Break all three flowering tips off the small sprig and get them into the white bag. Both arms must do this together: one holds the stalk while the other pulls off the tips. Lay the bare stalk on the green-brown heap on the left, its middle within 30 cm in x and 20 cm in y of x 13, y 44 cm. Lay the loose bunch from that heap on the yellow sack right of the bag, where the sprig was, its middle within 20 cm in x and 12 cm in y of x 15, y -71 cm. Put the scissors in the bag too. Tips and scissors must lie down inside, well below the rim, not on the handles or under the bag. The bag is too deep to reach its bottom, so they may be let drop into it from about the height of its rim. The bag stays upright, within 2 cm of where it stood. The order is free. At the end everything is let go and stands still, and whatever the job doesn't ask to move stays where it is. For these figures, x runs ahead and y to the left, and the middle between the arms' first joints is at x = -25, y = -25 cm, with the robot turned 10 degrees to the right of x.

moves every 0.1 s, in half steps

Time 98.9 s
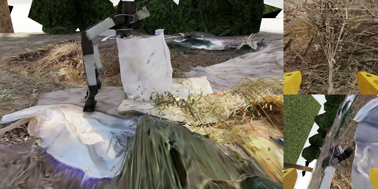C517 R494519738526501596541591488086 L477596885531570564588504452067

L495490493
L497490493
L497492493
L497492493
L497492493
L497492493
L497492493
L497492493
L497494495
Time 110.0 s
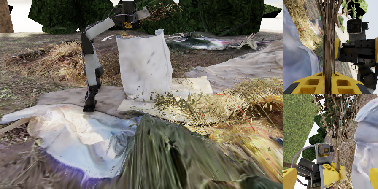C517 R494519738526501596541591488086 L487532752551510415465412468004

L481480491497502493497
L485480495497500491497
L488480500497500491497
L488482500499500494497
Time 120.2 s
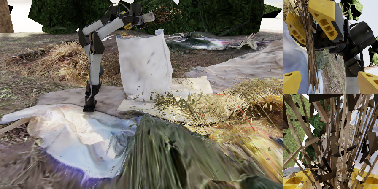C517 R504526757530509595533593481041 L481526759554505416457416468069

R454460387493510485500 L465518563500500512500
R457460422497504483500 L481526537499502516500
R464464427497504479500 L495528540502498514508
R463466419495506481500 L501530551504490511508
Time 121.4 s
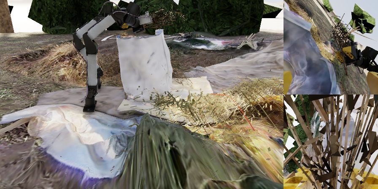C517 R503533721547526584525588459041 L475525786574506433459424449092

R470494424486510477500 L512512563501478504500
R471484446490504478500 L507514540499488506500
R479496456487502480500 L505514517496496510500
R485512457485500483500 L505516505494502511500
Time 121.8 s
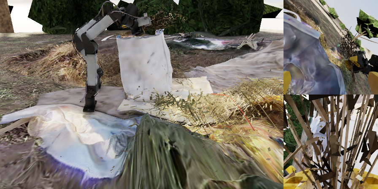C517 R503537711553531579524584451041 L475525792579506439461428443093

R495528446480504484500 L509514508492500511500
R496518463486502485500 L509512508492500511500
R502528466484502489500 L509514508490500512500
R504540464481502493500 L509514508490500512500
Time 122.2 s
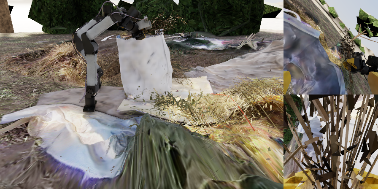C517 R504544706554538575524579443041 L475525792579506438461428443093

R512556453476504496500 L511514508490498512500
R510538463481504495500 L511514508490498512500
R512542464481504495500 L511514508490498512500
R515552460478502496500 L511514506490500512500
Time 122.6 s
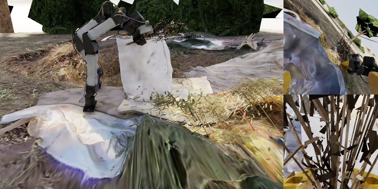C517 R507554701554547570522572435041 L475525791579506438461428443093

R516566454476504500500 L511514506490500512500
R510544463482502497500 L511514508490500512500
R512548464482502499500 L511514508490498512500
R513552460480502501500 L513514508490498512500
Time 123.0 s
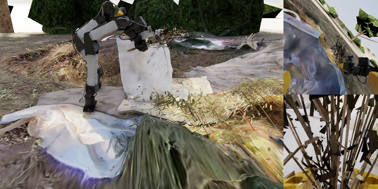C517 R509564696553556564521565427041 L475525791579506438460428443093

R516566452475502502500 L513514508490498512500
R513548462482502501500 L511514508490500512500
R511550459482500501500 L511514506490500512500
R511554457480500501500 L511514506490500512500
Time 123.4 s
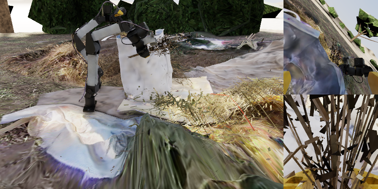C517 R511575691550565558519557420041 L475525791579506438460428443093

R513566449475500504500 L513514508490498512500
R511548459482500501500 L513514508490498512500
R513548458482500501500 L513514508490498512500
R512550453480500501500 L511514506490500512500
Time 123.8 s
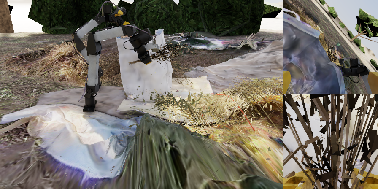C517 R513585686546573551518548414041 L475525791579506438461428443093

R513564447477500504500 L511514506490500512500
R511548457484502501500 L509514506490500510500
R510550455481500503500 L509512506492498511500
R510552451479500503500 L511514508492498513500
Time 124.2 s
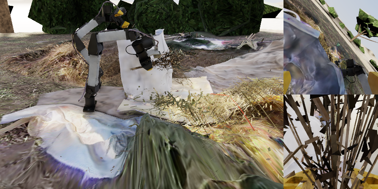C517 R514595680542580543518539410041 L475525791578506438461428443093

R512564443477498504500 L511514506492498511500
R508550455483500503500 L507510505492500509500
R506550454481500505500 L507508505492500509500
R506552452479500503500 L509510506492500509500
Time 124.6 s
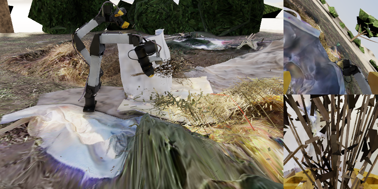C517 R516605674537586534520529406041 L475526791578506438461427443093

R509566445477498506500 L509508506492498509500
R504550454483500505500 L509508506492498509500
R504554454481500507500 L509510506492498509500
R504554450479500505500 L507508505492500509500
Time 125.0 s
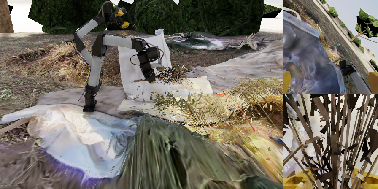C517 R517615669532591525522519404041 L475526791578506438461427443093

R505568446476500508500 L507510505492500509500
R499554457483502507500 L507508505492500509500
R499552459483500507500 L509508506492498509500
R500548462481500505500 L509510506492498509500
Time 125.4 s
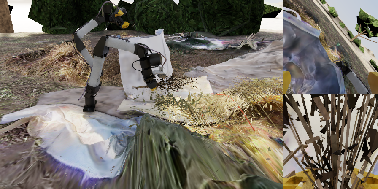C517 R517626663526595515524509403041 L475526791578506438461427443093

R502550464481500505500 L507508505492498509500
R497550469483500507500 L507510505492500509500
R496534475487502506500 L509510506492500509500
R499526484494502501500 L509510506492500509500
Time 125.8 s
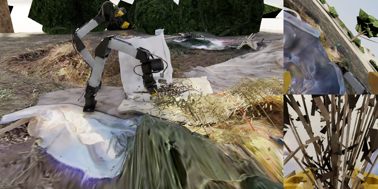C517 R517633659522597507526501403040 L475526791578506438461427443093

R502522490 L509510506492498509500
R501520494 L509510506492498509500
R499520496 L509510506492498509500
R501518496 L509510506492500509500
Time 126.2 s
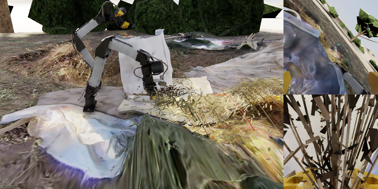C517 R517637658522597506527500404040 L475526791578506438461427443093

R501518496502506498500 L511510506492500509500
R501518496502506498500 L509510506492500509500
R498514498502506498500 L509510506492498509500
R498508498503506496500 L509510506492498509500
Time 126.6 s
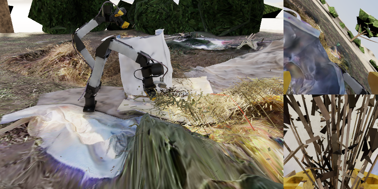C517 R517640658521598506527500404040 L475526791578506438461427443093

R500502498503506496500 L509510506492498509500
R502498498503506496500 L509510506492500509500
R503496496503506496500 L511510506492500509500
R503496496503506496500 L509510506492500509500
R502496498503506496500 L509510506492498509500
R503496496503506496500 L509510506492498509500
R502496498503506496500 L511510506492498509500
R502496498503504496500 L511510506492500511500
R502496498503504496500 L509510506492500511500
R502496498503506496500 L507510505492500509500
R502496498503506496500 L505508505492498509500
R502496498503506496500 L507508505492498509500
R502496498503506496500 L507510505492498509500
R502496498503504496500 L507510505492500509500
R502496498503504496500 L509510506492500509500
R502496498503506496500 L509510506492500509500
R502496498503506496500 L509510506492498509500
R502496498503506496500 L509510506492498509500
R502496498503506496500 L509510506492498509500
R502496498505504497500 L509510506492500509500
R502496498503504494500 L511510506492500511500
R504496499503506494500 L509510506492500511500
R502496498505506497500 L507508505492498509500
R502496498505506497500 L505508505492498509500
R502496498505506495500 L507508505492498509500
R504500499503506494500 L507510505492500509500
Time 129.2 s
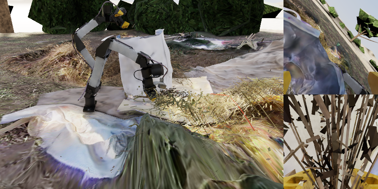C517 R517640658521598505527499404040 L475526791578506438461427443093

R502508498505506497500 L507510505492500509500
R502510500505506497500 L507510505492500509500
R500514500505504497500 L509510506492498509500
R500516500505504497500 L509510506492498509500
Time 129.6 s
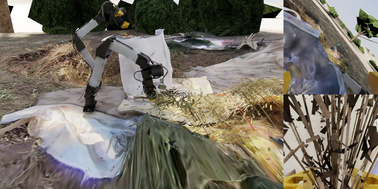C517 R517642658521598505527499404040 L475526792578506438461427444093

R500516500505506497500 L509510506492498509500
R502516500505506497500 L507510505494500509500
R500516500505506497500 L507510505494500509500
R500516500505506497500 L506508503495500507500
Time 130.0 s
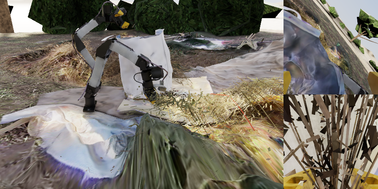C517 R517645658521598505527499404040 L475526792579506439462426444093

R500516500505506497500 L504504503495500505500
R500518498505504497500 L504506503495500505500
R500516498505504497500 L504506503495500505500
R500516500504506499500 L504506503495500505500
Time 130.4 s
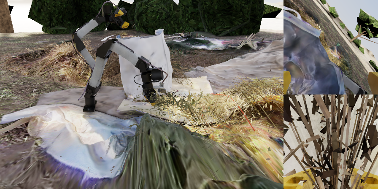C517 R517647658521598505527499404040 L475526792579506439462426444093

R500516498505506497500 L506506503495500507500
R502516498505506497500 L506508503495500507500
R500516500505506497500 L504506503495500505500
R498520500504506499500 L502504502495500505500
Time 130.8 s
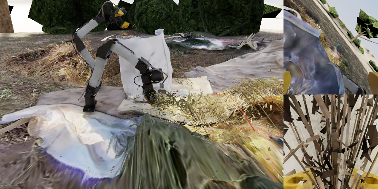C517 R517649658523597505527498404040 L475526792579506438462426444093

R500500500500500500500 L504506503495500505500
R500500500 L504506503
L504506503
L506506503
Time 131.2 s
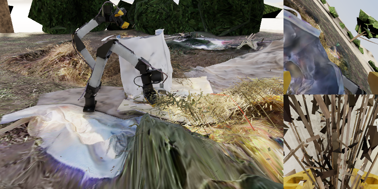C517 R517649658523597504527498404040 L475526792578506438463425445093

R502498500500502498540 L506506503
R502498500500502498540 L504506503
R502498498500502498534 L504506503
R502498498502504498515 L504506503
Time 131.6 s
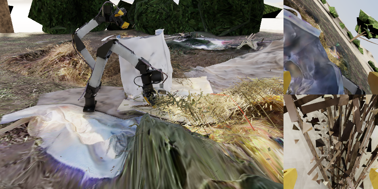C517 R517649658522597504528498404090 L475526792578506438463425445093

R503498496502504498507 L504506503
R503498496 L504504503
R503496496 L504504501
R503496496 L502502500
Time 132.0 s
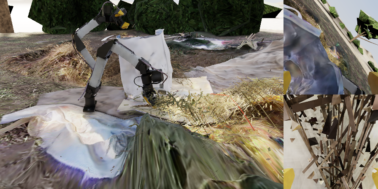C517 R517650658522597504528498404093 L475526792578507438464425445093

R499474496
R493454495
R489416492501504494500
R494382487498504487500
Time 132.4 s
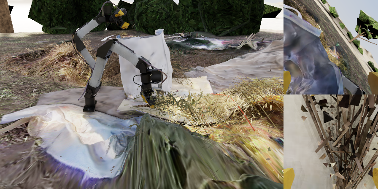C517 R512647659514599507529503404093 L475526792578507438464424446093

R493354485497504481500
R489342484496506477500
R480346484495506479500
R472352485497506481500
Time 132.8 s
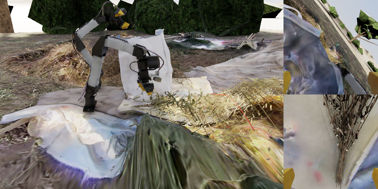C517 R507627660515599506530501405093 L475526792578507438464424446093

R470356487497506481500
R468358486499506482500
R482394487499506482500
R498434487499506482500
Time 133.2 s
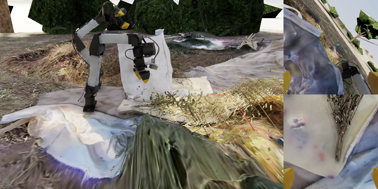C517 R502610659518598505530499405093 L475526792578507438464424446093

R501464494500506486500
R499474494502506490500
R499474494502506490500
R499474494502506490500
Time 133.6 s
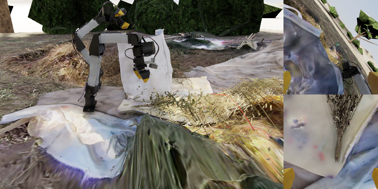C517 R502610659518598505530499405093 L475526792578507438464424446093

R501472494502508488500
R501474494502508488500
R501474496502506490500
R500476498502506490500
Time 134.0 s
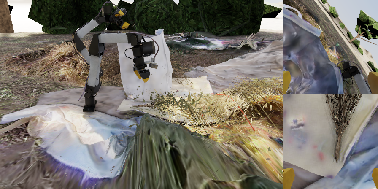C517 R502609658518598505530499405093 L475526792578507438464424446093

R500476498502506490500
R498478498502506490500
R500478498502506490500
R498478498502506490500
R498478498502506490500
R498478498502506490500
R498478498502506490500
R498478498502506490500
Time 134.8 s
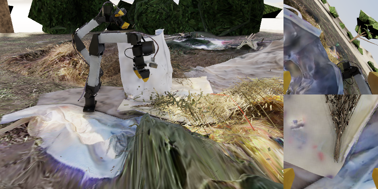C517 R502608658520598504530498404093 L475526792578507438464424446093

R500480498501504492500
R502488500501504494500
R504496499
R504498499
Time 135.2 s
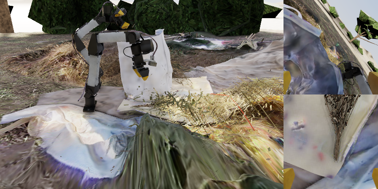C517 R502607658522597504528498404093 L475526792578507438464424446093

R504498501
hold
hold
hold
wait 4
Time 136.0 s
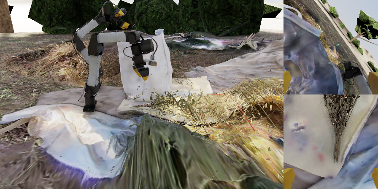C517 R502607658523597504528498404093 L475526792578507438464424446093

hold
hold
hold
hold
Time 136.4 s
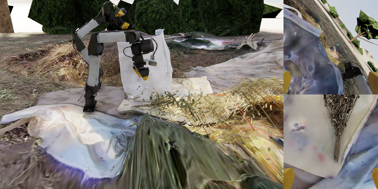C517 R502607658523597504527498404093 L475526792578507438464424446093

hold
hold
hold
hold
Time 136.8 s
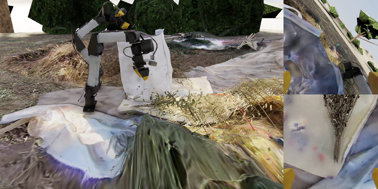C517 R502607658523597504527498404093 L475526792578507438464424446093

done
